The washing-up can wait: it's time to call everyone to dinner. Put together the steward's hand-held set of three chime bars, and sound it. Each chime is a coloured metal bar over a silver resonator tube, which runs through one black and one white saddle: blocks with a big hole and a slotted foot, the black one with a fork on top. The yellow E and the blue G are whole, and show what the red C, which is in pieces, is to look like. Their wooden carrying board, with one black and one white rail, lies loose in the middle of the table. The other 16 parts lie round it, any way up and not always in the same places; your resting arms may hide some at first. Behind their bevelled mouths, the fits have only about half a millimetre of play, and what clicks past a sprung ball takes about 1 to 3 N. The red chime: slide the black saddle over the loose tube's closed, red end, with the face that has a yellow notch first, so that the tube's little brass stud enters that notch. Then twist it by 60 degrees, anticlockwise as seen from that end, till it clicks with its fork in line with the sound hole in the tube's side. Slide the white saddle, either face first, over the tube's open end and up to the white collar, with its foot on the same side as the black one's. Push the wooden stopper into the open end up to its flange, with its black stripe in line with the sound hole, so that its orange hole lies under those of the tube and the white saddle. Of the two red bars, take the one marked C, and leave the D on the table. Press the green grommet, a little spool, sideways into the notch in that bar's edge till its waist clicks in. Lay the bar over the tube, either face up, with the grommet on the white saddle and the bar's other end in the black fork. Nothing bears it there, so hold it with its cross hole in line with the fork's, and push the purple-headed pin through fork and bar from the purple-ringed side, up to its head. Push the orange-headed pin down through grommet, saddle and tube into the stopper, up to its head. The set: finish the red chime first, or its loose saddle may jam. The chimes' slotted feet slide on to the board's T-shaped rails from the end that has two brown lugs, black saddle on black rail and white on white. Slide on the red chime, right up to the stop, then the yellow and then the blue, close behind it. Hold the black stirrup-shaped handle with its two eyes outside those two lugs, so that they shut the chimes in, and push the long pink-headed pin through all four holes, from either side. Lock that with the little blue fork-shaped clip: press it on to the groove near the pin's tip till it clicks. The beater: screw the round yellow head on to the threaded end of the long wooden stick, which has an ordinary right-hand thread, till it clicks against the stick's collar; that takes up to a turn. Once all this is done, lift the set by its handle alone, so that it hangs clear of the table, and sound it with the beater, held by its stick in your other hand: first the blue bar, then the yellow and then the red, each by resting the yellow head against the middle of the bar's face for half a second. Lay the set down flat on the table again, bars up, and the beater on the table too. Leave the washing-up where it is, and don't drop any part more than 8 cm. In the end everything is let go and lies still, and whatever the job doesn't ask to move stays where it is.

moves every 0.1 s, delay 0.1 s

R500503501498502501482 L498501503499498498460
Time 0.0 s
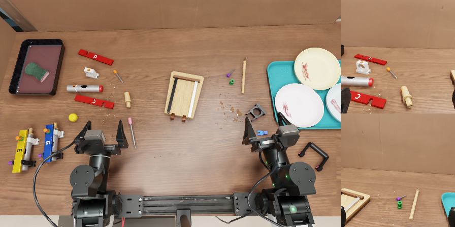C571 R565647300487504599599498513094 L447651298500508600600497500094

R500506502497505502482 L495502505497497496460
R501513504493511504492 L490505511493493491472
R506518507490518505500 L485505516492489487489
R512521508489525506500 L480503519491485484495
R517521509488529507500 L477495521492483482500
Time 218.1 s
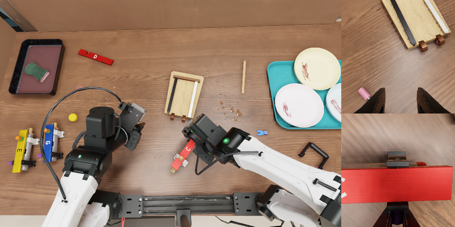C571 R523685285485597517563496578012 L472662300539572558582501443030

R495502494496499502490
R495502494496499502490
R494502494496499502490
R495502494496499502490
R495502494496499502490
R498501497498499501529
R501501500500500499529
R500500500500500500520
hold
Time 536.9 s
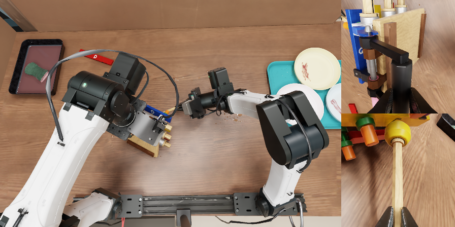C571 R501683320411545497471447579009 L472640292505600508453509412016

R502503501
R502502501
hold
hold
hold
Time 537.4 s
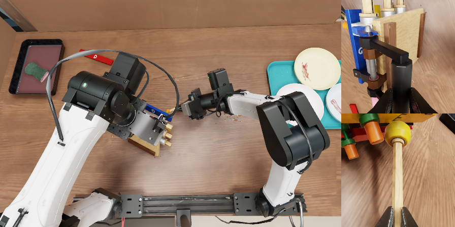C571 R501684320412548499470447579009 L472640292506599508453510412016

hold
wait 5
R504500503
R508501507
R514501515
R519499523
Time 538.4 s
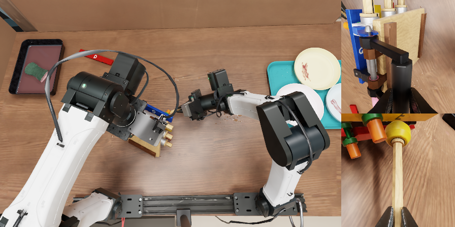C571 R502685318413549497469450581009 L473640292507599508453511412016

R523498532504502502492
R525501534504502502493
R526505526500507501492
R525504520498511501492
R526504511493517500492
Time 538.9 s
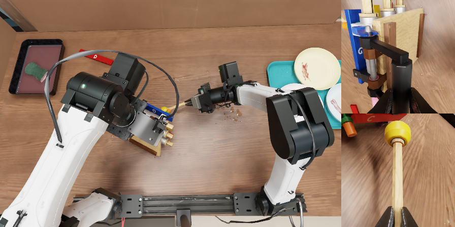C571 R511684326413549501472448581009 L473639292507599509453511412016

R528504502488521499493
R529499501486525498493
R529496504487527497492
R530498504485529497493
R531501504484530497492
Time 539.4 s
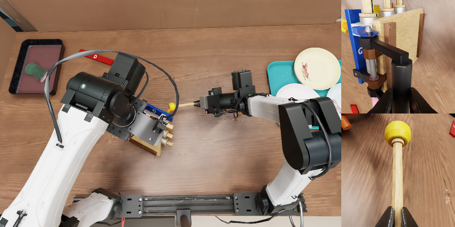C571 R519684324415550516491457590009 L473639292507599509453511412016

R532502504484530497492
R533501505485530497492
R533500506486531497492
R533500506487531497492
R534501506487531497492
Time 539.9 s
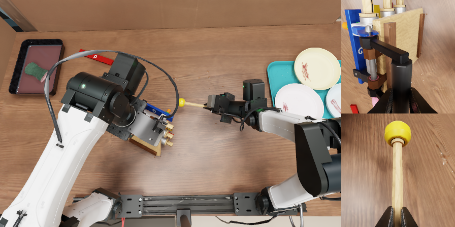C571 R528683321424557532519473594009 L473639292507599509453511412016

R535501506487531497493
R535501506488531497492
R535502504487532497492
R536503503487532497492
R537502503487532497492
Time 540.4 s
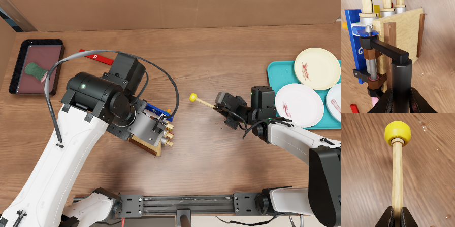C571 R537682319439565545548485587009 L473639292507599509453511412016

R538502503488532497492
R538501503489532497492
R538501502489532496493
R538501502489532496493
R539500502489532496493
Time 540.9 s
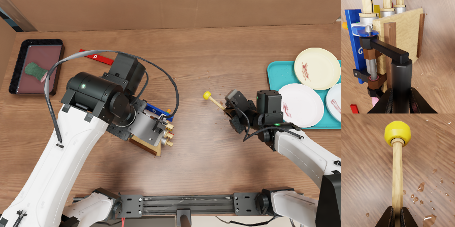C571 R547682316457575550573496569009 L473639292507599509453511412016

R539499503490533496492
R539496505492533496492
R539492508493532496492
R539490510494531495492
R535486513496529495492
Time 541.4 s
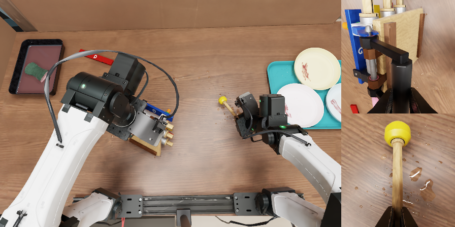C571 R558684310476586545591503542009 L473639292507599509453511412016

R530485515499525496492
R528486515500522496492
R526487515501519496492
R524487514501518496493
R523487514501517496493
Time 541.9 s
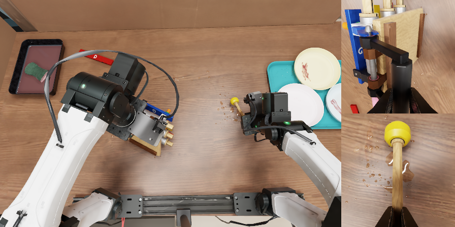C571 R564683309488590541598503521009 L473639292507599509453511412016

R520488514502514496492
R520488515502514496492
R521488513501514496493
R519489514502512496493
R516490515503509496492
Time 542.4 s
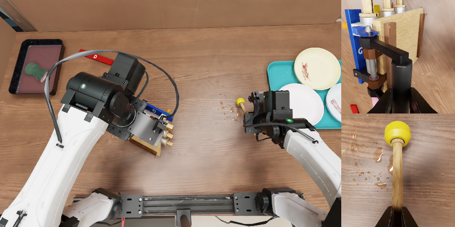C571 R567683308494592539599503510009 L473639292507599509453511412016

R514491514503507496493
R513491514503507497492
R513491514503506497492
R513491514503506497493
R510494511502505497492
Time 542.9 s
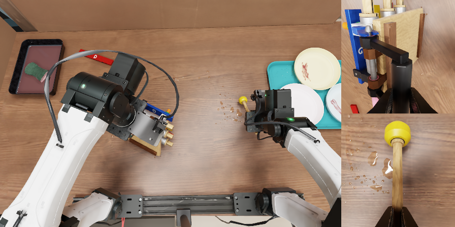C571 R569681310496591540600502506009 L473639292507599509453511412016

R506498506501503498493
R504500503
R502500502
R501499502
hold
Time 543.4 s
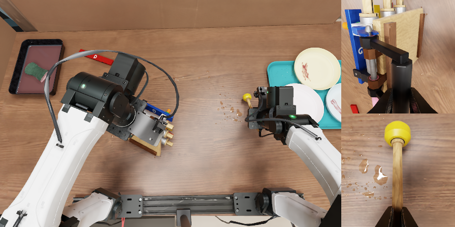C571 R571680311500591541600499503009 L473639292507599509453511412016

R499499502
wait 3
L499500500499500500490
L500500502
L501499503499499501490
L503499508
L504498512500498500490
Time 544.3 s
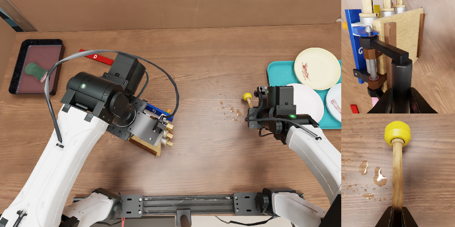C571 R571680312500591541600499503009 L473639292507599509453511412016

L506497517501496500490
L508495519502496500490
L510495524503495499490
L512493528505495499490
L514492532506495498490
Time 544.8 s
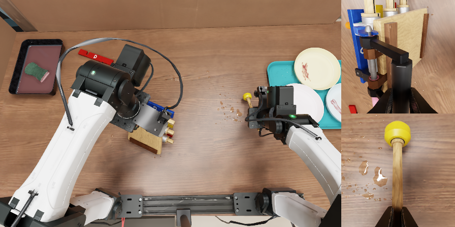C571 R571680312500591541600499503009 L474641297505600507457508410016

L516492536507494498490
L518491538508494497490
L519491537507493496490
L519491536507493496490
L519491537508493495490
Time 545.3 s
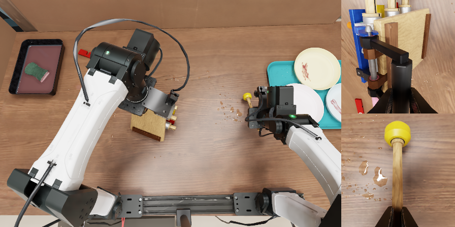C571 R571680312500591541600499503009 L478641309503599510464510407016

L520490537508494495490
L520490537508494495490
L520490537508494496490
L520490536507494496490
L519490534507494496490
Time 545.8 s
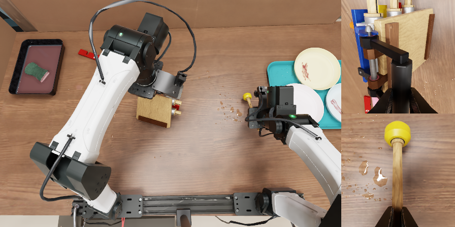C571 R571680312500591541600499503009 L483642322503599514472514405016

L517490529507494496490
L513490521506496496490
L512489518505497496490
L512489516505497497490
L512490517506498497490
